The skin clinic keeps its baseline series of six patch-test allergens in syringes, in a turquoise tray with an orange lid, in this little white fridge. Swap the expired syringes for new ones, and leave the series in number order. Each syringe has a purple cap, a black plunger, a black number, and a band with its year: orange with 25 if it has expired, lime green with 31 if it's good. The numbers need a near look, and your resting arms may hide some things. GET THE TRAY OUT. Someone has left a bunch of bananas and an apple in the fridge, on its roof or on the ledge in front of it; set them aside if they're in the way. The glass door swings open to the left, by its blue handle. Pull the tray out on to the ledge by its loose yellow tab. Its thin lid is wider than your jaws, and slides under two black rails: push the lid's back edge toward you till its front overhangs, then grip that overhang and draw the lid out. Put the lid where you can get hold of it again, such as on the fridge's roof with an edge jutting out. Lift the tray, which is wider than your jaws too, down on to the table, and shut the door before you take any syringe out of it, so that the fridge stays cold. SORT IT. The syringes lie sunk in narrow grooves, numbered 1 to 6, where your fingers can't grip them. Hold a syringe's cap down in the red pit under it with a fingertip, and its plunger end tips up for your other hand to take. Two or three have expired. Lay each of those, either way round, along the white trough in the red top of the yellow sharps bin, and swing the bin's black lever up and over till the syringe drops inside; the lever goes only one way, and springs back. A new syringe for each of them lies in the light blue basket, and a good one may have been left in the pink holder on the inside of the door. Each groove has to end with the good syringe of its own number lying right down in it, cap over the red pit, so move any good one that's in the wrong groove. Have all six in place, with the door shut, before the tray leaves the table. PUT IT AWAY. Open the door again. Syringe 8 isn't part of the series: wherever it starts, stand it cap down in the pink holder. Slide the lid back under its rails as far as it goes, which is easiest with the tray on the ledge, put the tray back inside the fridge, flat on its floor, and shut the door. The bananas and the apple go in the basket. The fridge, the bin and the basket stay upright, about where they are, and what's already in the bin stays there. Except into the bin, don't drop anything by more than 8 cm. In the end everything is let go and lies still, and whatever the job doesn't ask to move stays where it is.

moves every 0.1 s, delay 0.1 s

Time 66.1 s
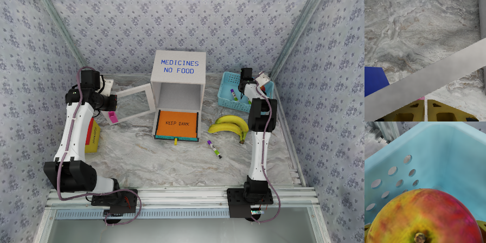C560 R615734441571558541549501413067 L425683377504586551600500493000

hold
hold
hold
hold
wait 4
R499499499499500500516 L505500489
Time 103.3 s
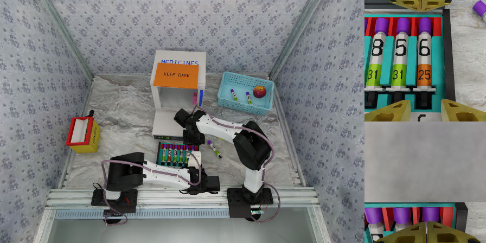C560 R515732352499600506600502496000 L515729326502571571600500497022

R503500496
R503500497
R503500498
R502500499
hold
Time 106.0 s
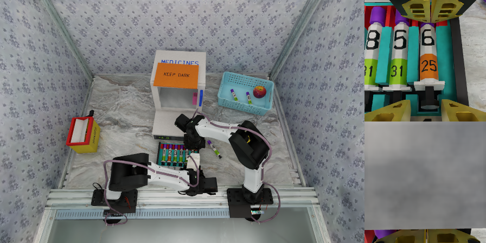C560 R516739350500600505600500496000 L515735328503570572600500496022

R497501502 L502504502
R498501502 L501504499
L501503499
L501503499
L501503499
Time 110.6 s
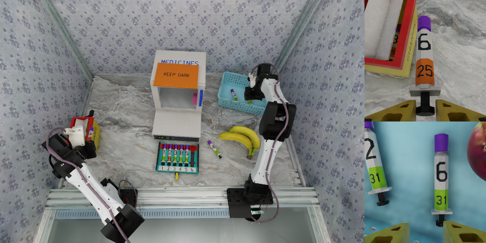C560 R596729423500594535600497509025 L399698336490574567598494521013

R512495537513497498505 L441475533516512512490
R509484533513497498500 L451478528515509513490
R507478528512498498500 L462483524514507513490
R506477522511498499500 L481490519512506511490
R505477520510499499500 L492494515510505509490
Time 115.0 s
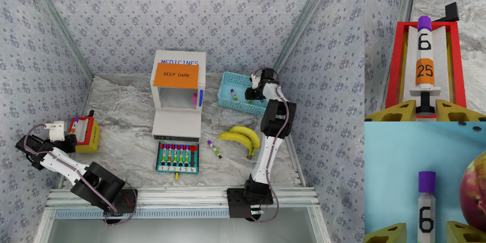C560 R599734432493588547599502511030 L380700345491564577599500511013

R500523497496503503500
R500523496496502503500
R500522496496502503500
R500521495496501502500
R501515496497501501500
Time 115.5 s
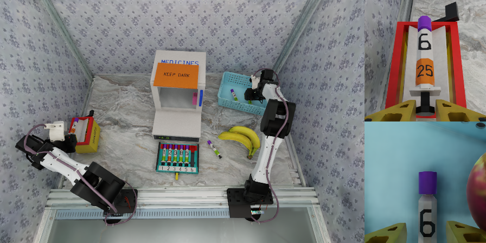C560 R599738431492589546599504510030 L380700345491564577599500511013

R501506498
R501498501
R501496502
R501496501
R500496501
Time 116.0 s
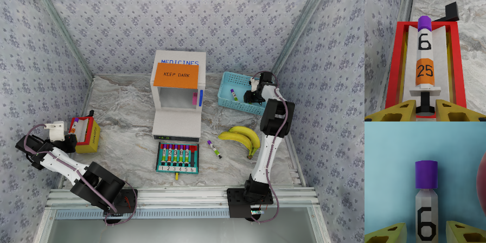C560 R599741431492589544599505509030 L380700345491564577599500511013

R500497501
R500497501
R500497501
R500497501
R500497501
R500497501
R500497501
R500497501
R500497501
R500497501
R500497501
R500497501500500500470 L499507505
R500497501500500500470 L497515509501501501490
R500497501500500500485 L496521512502502501490
R500497501500500500485 L493520513503502502490
R500497501500500500486 L492514511503501503490
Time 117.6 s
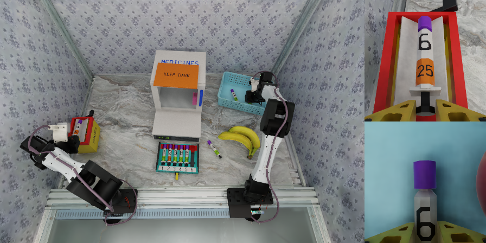C560 R599741431492589544599505509015 L380708347495565576600498508013

R500497501 L492509509504500504490
R500484498 L495508507503500503490
R499472494497500501490 L496508505503499502490
R492453489496501501490 L496504505
R486437485496502500490 L498502504
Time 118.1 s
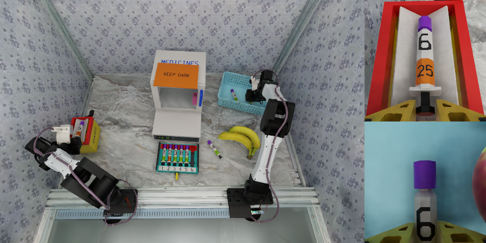C560 R599736431491590543599505509015 L379712348494564577600500508013

R475425478497503500490 L499501503
R467417474497505499490 L499500502
R458420473498504498490 L499500502501499499518
R455428472499504498490 L499500502501499499518
R456449462497505498490 L499500502501499499515
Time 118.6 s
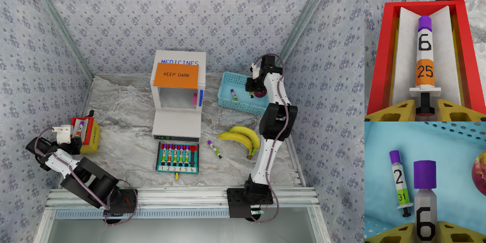C560 R587707426491589544600506507015 L379712348494564577600500508029

R458465454496507498490 L499499502
R458482447495507497490 L501488501
R456496443495508497490 L502477500500500499500
R454509440496508497490 L501469505496498503500
R453516440497508498490 L500462510492495508500
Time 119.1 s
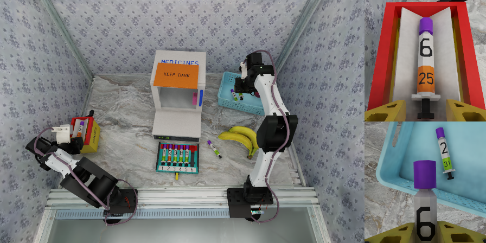C560 R568698406493592539600506504015 L379710349493564577600500509030

R454518441499509498490 L506470525481490520500
R455517445502510498490 L508481535470483529500
R455517445503510497490 L509489541463478536500
R456517445503511498490 L498492537460472541500
R456518446503511498490 L489498530467472538500
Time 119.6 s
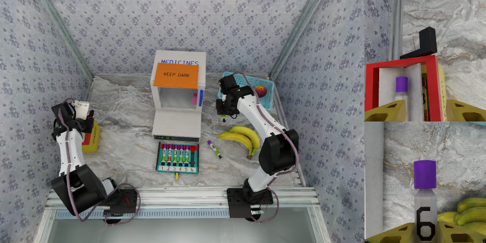C560 R546706379495594534600504502015 L391703372472579555595532502030

R457519446502512498490 L488498524473477536500
R458520445502512498490 L488499513486484527509
R459521444502512498490 L489499510495490520509
R462521445502510497490 L490499505500494513509
R464520447502508497490 L493500508503497510505
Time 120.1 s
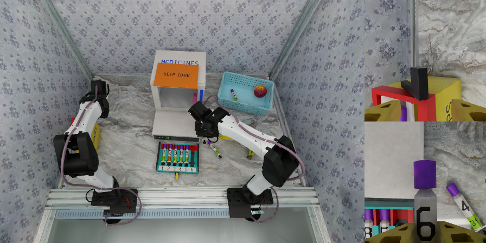C560 R523713354496595532600504500015 L392708383445577533582556505040

R473526458502506496490 L494501506503498507500
R481536468501504494490 L494500503502498506500
R497544484501505493490 L492497501501497505500
R506546495502505493490 L492496500500497505500
R511539501503504494490 L492497499500497505500
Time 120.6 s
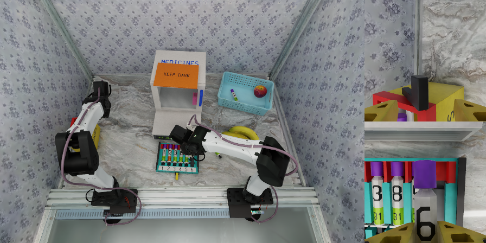C560 R513722340497595530600504499015 L392709385444575536581558506042

R510532502504503495490 L492497499499497505500
R508523503504502496490 L494497499500498504500
R508516502504502495490 L496497499
R509513502504501495490 L498497500
R511512501503501494490 L499498500
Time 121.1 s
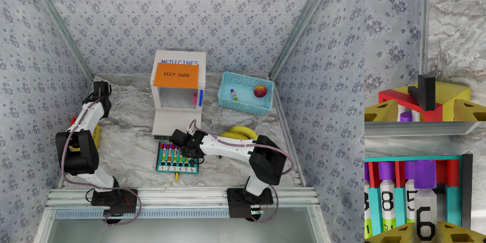C560 R512727340496595531600505497015 L391708384440572534579561508042

R511512500503501494490
R512512499503501493490
R511511499502501494490
R507507500501500496490
R503502500
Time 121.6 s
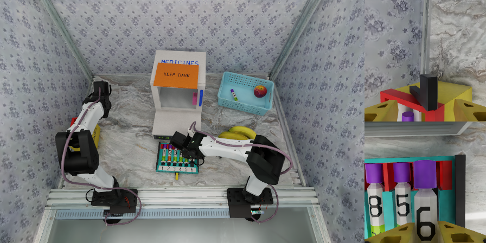C560 R515730340501594533600500496015 L390708384440572534578562508042

hold
hold
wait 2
R500504499 L495505501498499499500
R499508499 L490510502496497499500
R500511499 L488515503495496499500
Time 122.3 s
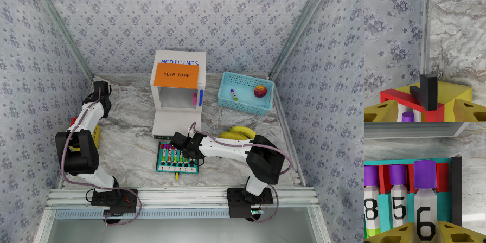C560 R515731341501594534600500496015 L390709384440573533578562507042

R501512498500499500490 L485516504495495499500
R500508499 L484514503496495499500
R499503500 L485511504496495499500
R497502501 L486510504497496499500
R497504501 L487510504497496499500
